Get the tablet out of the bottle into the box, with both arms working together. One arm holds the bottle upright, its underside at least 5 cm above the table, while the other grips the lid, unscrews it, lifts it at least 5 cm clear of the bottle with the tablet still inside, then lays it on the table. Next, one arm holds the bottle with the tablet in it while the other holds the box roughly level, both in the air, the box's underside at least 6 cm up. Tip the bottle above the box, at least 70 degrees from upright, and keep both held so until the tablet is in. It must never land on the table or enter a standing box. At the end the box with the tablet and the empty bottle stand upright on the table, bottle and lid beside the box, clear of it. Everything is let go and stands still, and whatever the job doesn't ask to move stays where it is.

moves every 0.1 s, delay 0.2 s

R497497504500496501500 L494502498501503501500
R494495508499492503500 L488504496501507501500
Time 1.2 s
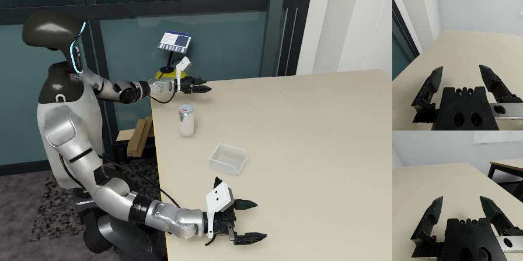C535 R540650374599505511511505401082e451639382 L512646543598510520521488403082e434633502

R489490515499486505500 L477506489501513502500
R486487520498482506500 L469506485502516501500
R489490516499486505500 L477501488501513500500
R490490516499486505500 L479497485501513499500
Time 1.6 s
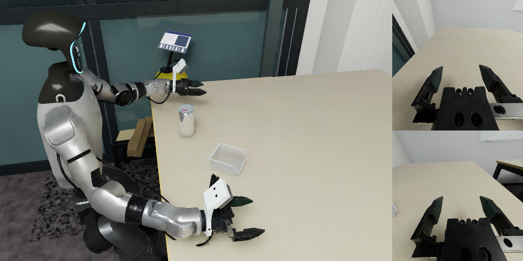C535 R538648377597508521521503402082e449639380 L506650540599513510511490401082e430636503

R488490517499485506500 L474501482501514500500
R488491514499486505500 L474502483502512500500
R488491514499486505500 L476499480502512499500
R487492514498486505500 L475500477502512499500
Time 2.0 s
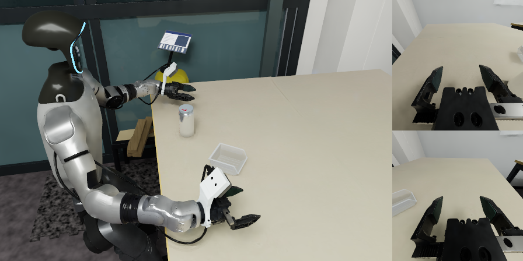C535 R533643384590515540541502409082e448636375 L496653532598515491492493401082e419640503

R487490513498486505500 L473502477501512499500
R487490514498486504500 L475500475501512499500
R487490514498486505500 L475500472501512499500
R488488514498486504500 L476501472501511499500
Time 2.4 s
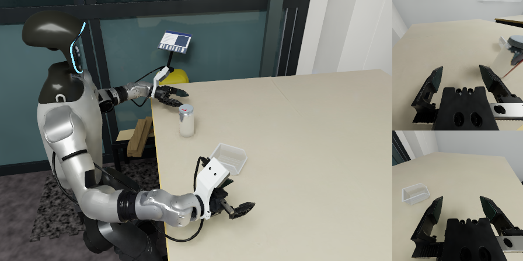C535 R529640388581521555556502417082e448633372 L488655523596517476476495403082e410643502

R489488513498487504500 L478501472501510499500
R490490512498488503500 L480501476501508499500
R491491510498489503500 L483500478501507498500
R492492507499491502500 L485500483500506499500
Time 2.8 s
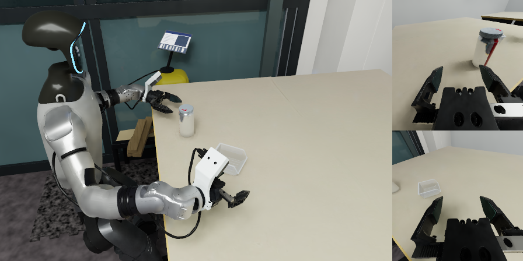C535 R525637394570527567569501428082e449629370 L480656512591518463463497407082e403644500

R494494504500494502500 L489500488500504499500
R496495502500496502500 L490501491500503500500
R497494501500497501500 L491502493
R497494501500497501500 L492502494499501500500
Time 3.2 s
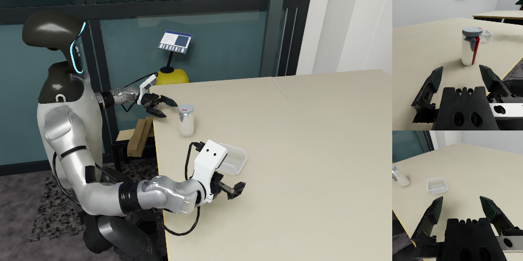C535 R522635396562530572576501434082e450627369 L477656506589517457457499410082e399645499

R498495500 L493502495499501500500
R498494500500498501500 L493502496
R498494501500498501500 L492503496499501501500
R498494501500497500500 L492502496
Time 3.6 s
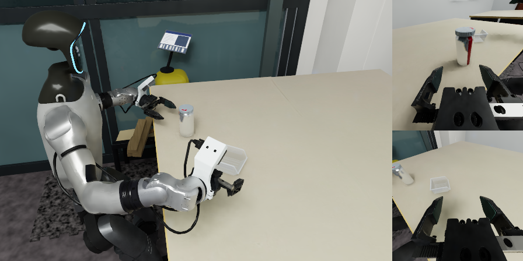C535 R521634398559532574578501438082e451626369 L476656503587517455454500411082e398645498

R499495500 L494502499
R500496497 L496502502
R501496496 L497502503
R501496496 L497502504
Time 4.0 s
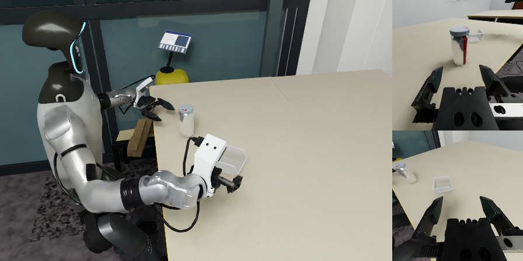C535 R520634399555533576581501441082e451625369 L474656501586517453452500412082e396645497

R501497496 L497502504
R501497497 L497502504
R501497498 L497501504
R501498499 L498500503
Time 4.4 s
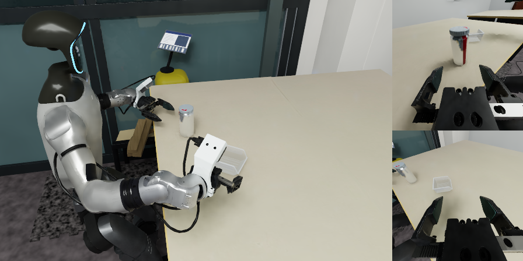C535 R520633398556533576580500441082e451625369 L474657501586517453452500412082e396645497

L499500502
hold
hold
hold
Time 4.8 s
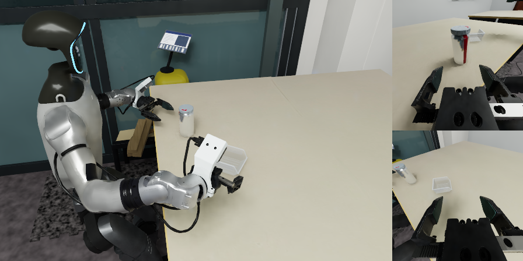C535 R521633398556532576580501440082e451625369 L474657502587517454453499412082e396645497

L513502492
L526504485
L524505484
L523507484
L523507483
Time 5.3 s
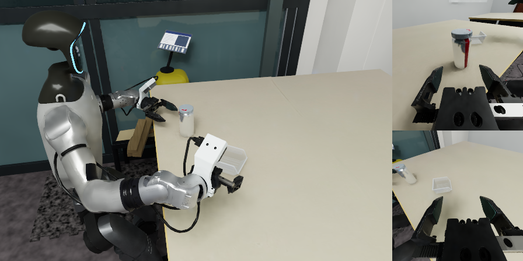C535 R521633398557532576580501440082e451625369 L480656498587515454454498411082e400647496

L525506482
L515505488
L512504490502501501494
L512503491502501501494
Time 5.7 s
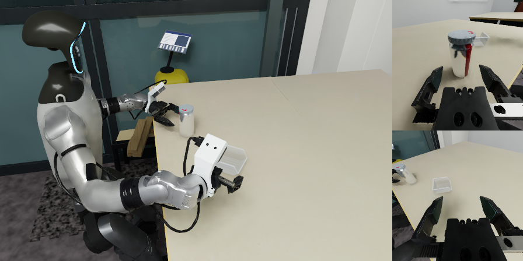C535 R521633398557532576580501440082e451625369 L487658494587516454454498411082e405648495

L514502490
L512503491
L510503491
L509502492
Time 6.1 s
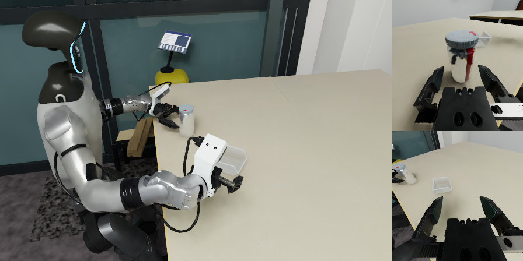C535 R521633398557532576580501440082e451625369 L491659492587517454454498411077e408649495

L508501492
L509500493
L508500493
L505500494
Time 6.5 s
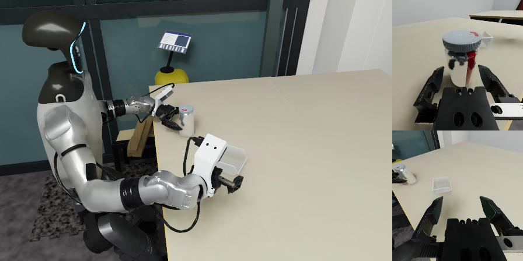C535 R521633398557532576580501440082e451625369 L493660490587517454454498411077e410649494

L503500495
L502499496
L502499496
L502499496
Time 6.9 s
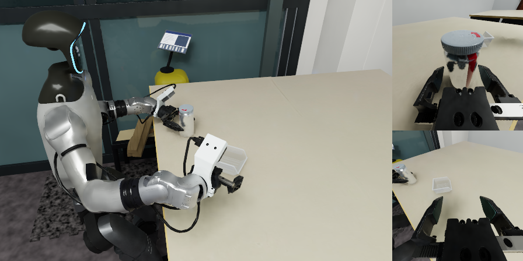C535 R521633398557532576580501440082e451625369 L494660490587518454454498411077e411649494

L502499496
L502499497
L501499498
hold
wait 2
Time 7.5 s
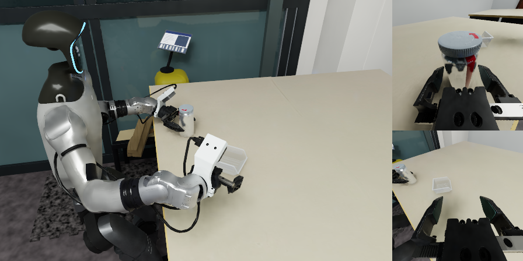C535 R521633398557532576580501440082e451625369 L495660489587518454453499412077e412649494

L500499500500501499460
L500499500500500499460
L500500501500500500460
L500500500500500500460
L500500500500500500460
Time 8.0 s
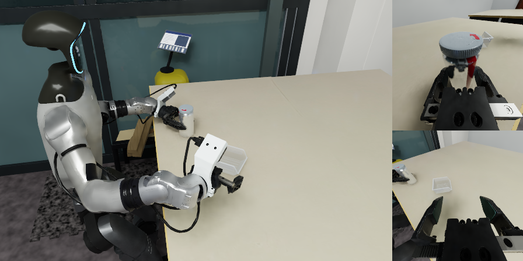C535 R521633398557532576580501440082e451625369 L495659489587517454453499412053e412649494

L500500501500500500460
R493499509499499501500 L499492497
R487497519498497502500 L499484494
R480494529497495502500 L499475488
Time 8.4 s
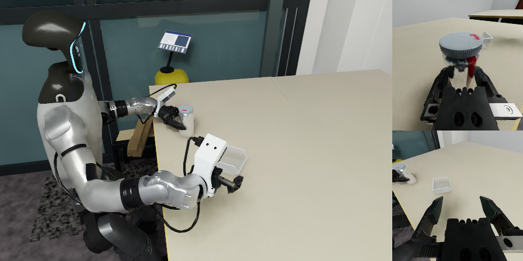C535 R520633399556532576581501441082e451625369 L495659489587518453453499412053e412649494

R478492532497494502500 L498472484499499500490
R475493534497493502500 L497471480
R483496523498496502500 L498480486
R483497523498496502495 L497485482500499500490
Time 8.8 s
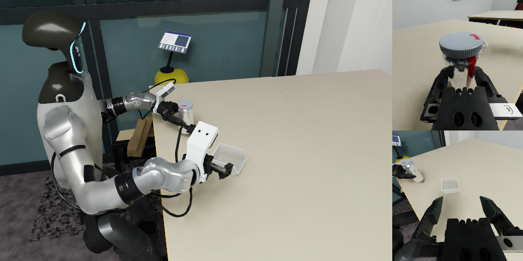C535 R513630409549536579585501447082e450626368 L495650484587518454454499411053e411649494

R482496526497496502495 L497487476
R477494533497494502500 L496484469499499500490
R483497524498496502500 L497490477
R483499524497496503500 L497494475499499500490
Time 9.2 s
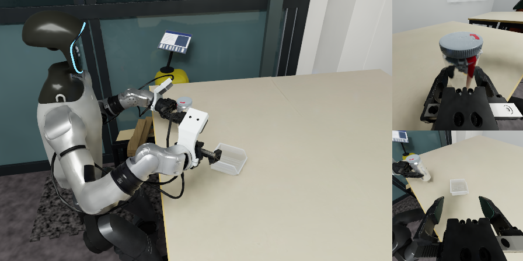C535 R507628417545539580587500451077e450626368 L494645478588518456455500411053e411650493

R481498527497496503500 L497497471
R476497534496494503500 L496497464500499500490
R483501522497496503500 L497500476
R484501521496496503500 L497500475
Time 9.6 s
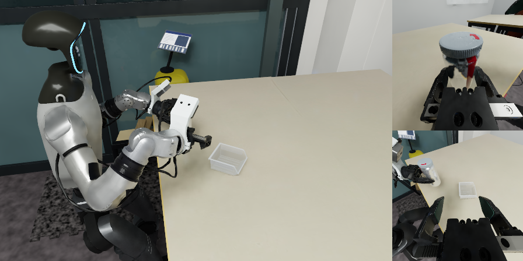C535 R499625428538543582591500458077e454625372 L494643467589517457457499410053e412651489

R484501523497497503500 L497500475501499500490
R482499526497496503500 L497499472
R485502520497497503500e512497514 L497499476
R491501512497498502500e507495506 L498501483
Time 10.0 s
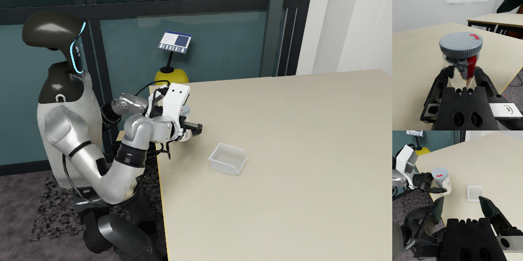C535 R493624437532546583593500463077e459625377 L493642459589517458458499409053e413653485

R490502512498497503495 L498500485500500500490
R492502511499498502495 L499499487
R493502511 L498498487
R495501508499499502500 L499499489
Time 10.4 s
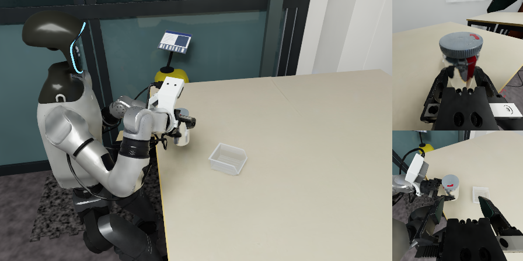C535 R489623441529549582594500466073e462624381 L492643454589518459458499409053e413654482

R495500509 L499499489
R495502508499499502500 L499499490
R495501508499499502500 L499499490500500499490
R495501508 L498499491
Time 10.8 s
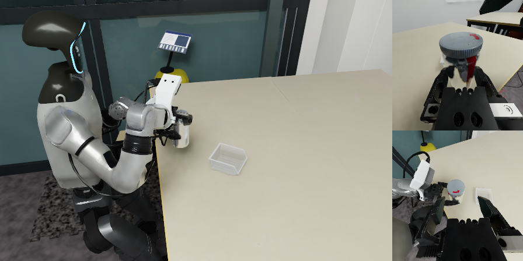C535 R488622443529550582594499467073e464623382 L492643452589518459459500409053e414654481

R497502506e500495497 L499498493
R499503503e499496495 L499498495
R500501503 L499499496
R500501503 L499499496
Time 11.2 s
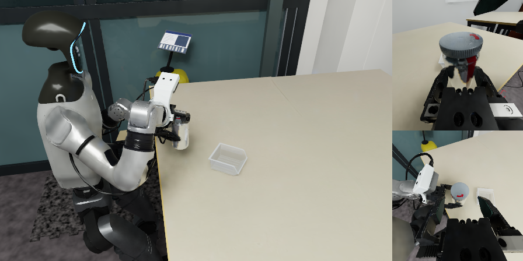C535 R486622444528551581595499468073e464622383 L492643450590518460459500409053e414654480

R501501502 L499499496
R502501500 L499499498
R501501501
hold
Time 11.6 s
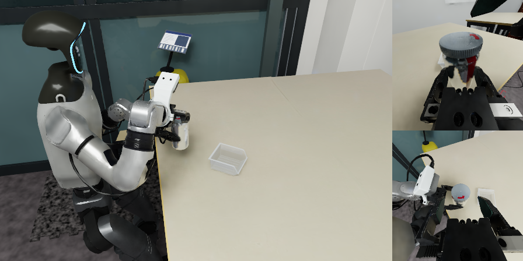C535 R486623445527551582595500469073e464621382 L492642450590518459459500409053e414654480

hold
hold
hold
R502504507500500500489
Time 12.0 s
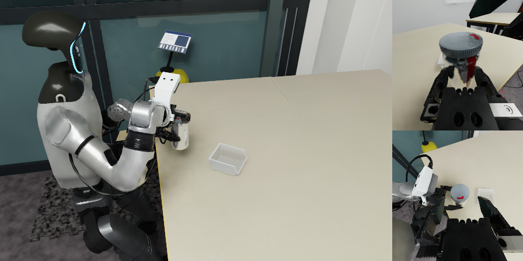C535 R486623445527551582595500468073e464622382 L492642450590518459459500409053e414654480

R504507512500500500489
R506509514499500499494
R506507512e501495498
R504505510e500492494
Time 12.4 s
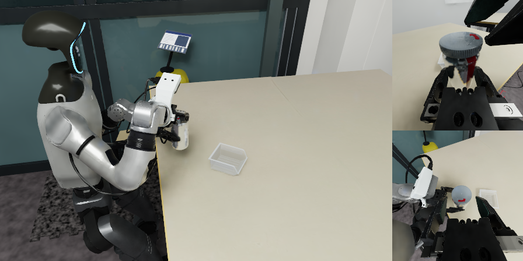C535 R487625449527551582595501468062e465622383 L492642450590518459459500409053e414654480

R503503509
R500503510
R503502508
R504501507e501496499
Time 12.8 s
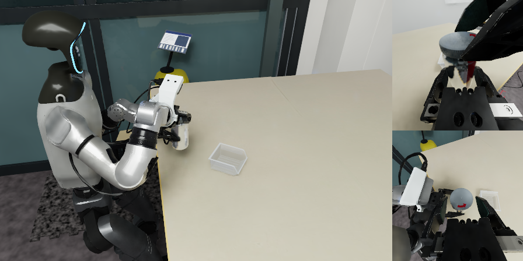C535 R487627452526552582595501469062e465621383 L492642450590518459459500409053e414654480

R504500506e501494497
R502499504
R500498503
R500497500
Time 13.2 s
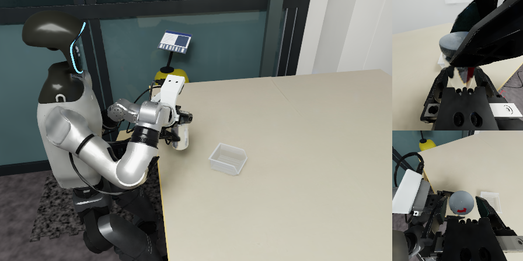C535 R489629454527552581595501468062e465620383 L492642450590518459459500409053e414654480

R500497500
R500497500
R500497500
R500497500
R500497500
R500497500
hold
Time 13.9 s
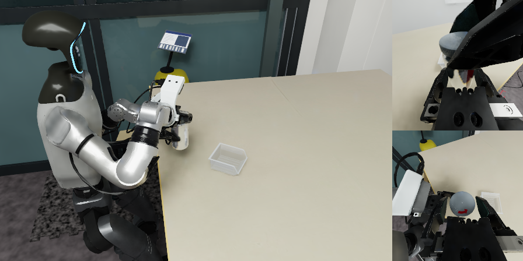C535 R489629454527552581595500468062e465620383 L492642450590518459459500409053e414654480

hold
hold
hold
R501500500500500500460
R500501500500500500460
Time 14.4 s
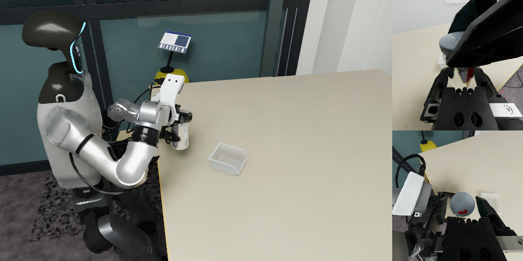C535 R489628454527551582595500468062e465620383 L492642450590518459459500409053e414654480

R501501500500500500460
R500501500500500500460
R500501500500500501460
R499501500500496501490 L500500499500505500490
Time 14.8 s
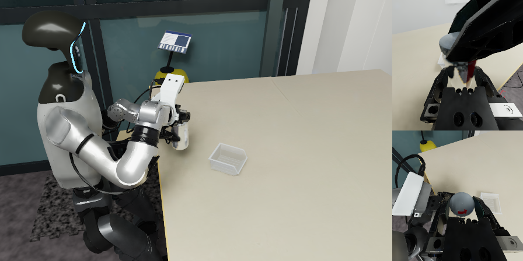C535 R489628454527551581595500468049e465620383 L492642450590517459459500409053e414654480

R499501500500493501490 L499500498500511500490
R498500501500488500490 L499499498500518500490
R498500501500486500490 L499499498499521500490
R498500501500484500490 L498499498499523501490
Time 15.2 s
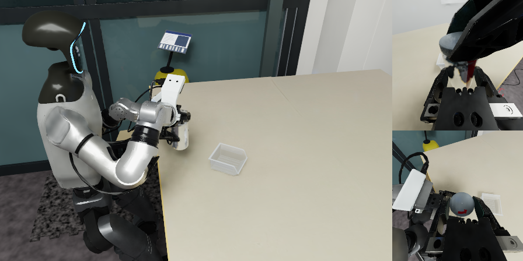C535 R488628454521551583597501475049e465619382 L492642449585518450449501414053e415653483

R498501502500484500490 L498500498499523501490
R498500502501484500490 L498499499499523501490
R498500502501484500490 L497499499498523500490
R498499501501484499490 L497498499498524500490
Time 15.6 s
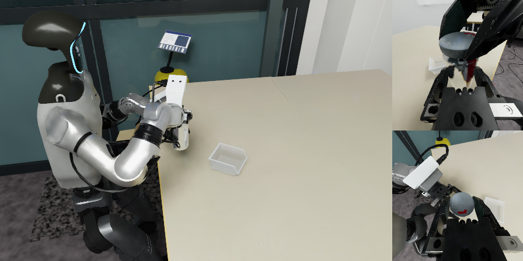C535 R488628454507551585600501491049e466616381 L491643448570519431430501429053e419650490

R498499501501484499490 L497498499498524500490
R498499501501484499490 L497498499499524500490
R498499501500484499490 L496498500499523501490
R498499502501484499490 L496498501499523501490
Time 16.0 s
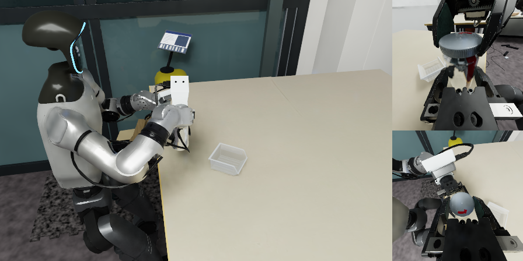C535 R487628454491551586600502510049e466614382 L490643447548518414413500451053e425645494

R498498502501484499490 L496498501498524500490
R499498502501484499490 L497499502498523500490
R500496501501485499490 L497498502498523500490
R500494501501490499490 L498498502499515500490
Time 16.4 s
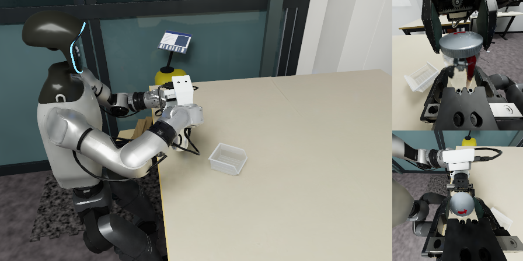C535 R486628454474551582596503529049e468612385 L489643446521518404402499478053e433641495

R501492501501496498490 L500499503500506500490
R501490502 L500497502e502493507
R501489502 L502495502e502492508
R500492501 L503493502
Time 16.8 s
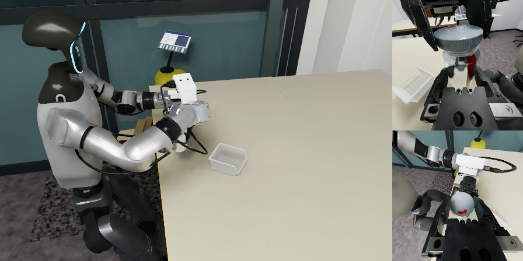C535 R486627454465550579592502540049e470611388 L487644446504518402400498496053e439637493

R500495501 L504492502
R500496501 L504494503
R500496501 L503495503
R500496501 L502497502
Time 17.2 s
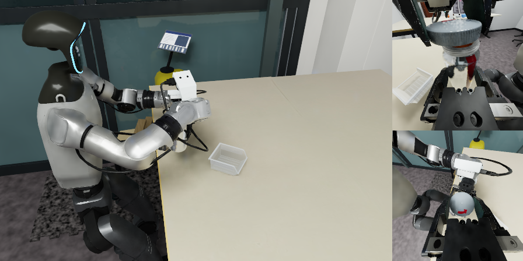C535 R487626454466551579592501539049e470610388 L487643446504518402400499496053e439636494

R499496501
R499497501
R499498501
hold
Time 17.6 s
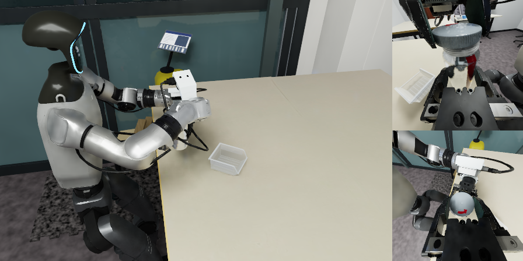C535 R487625454466550579592501539049e470610388 L488642446505517401400499495053e440635495

hold
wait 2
R500485495503500502490
R500471490506500503490
R501465489507500503490
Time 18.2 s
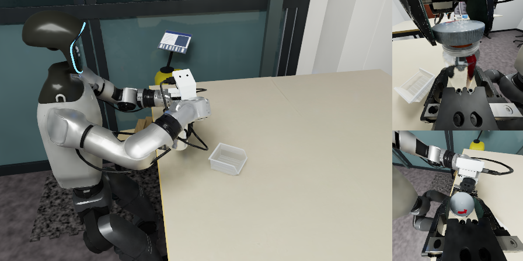C535 R486623454466550580592501539049e470609388 L488642446505517402400499495053e440635495

R502466485508505504490
R503466481508510504490
R503476482506516503490 L502500504500495500490
R502489487504518502490 L505500509500490500490e489498514
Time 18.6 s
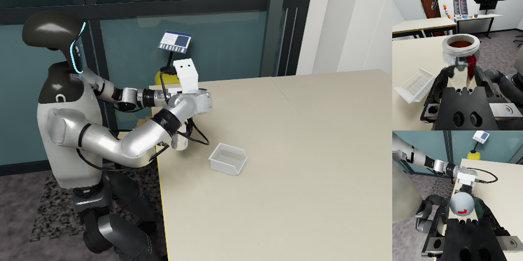C535 R488611448469541586594500534049e468606384 L488642446505517402400499495053e439635496

R502503490501520501490 L507499514499483500490e482500518
R503509493500520501490e484504478 L507499514499480500490
R504522497498520501490 L508499514498479500490
R504533500498520501490 L511496517499478499490
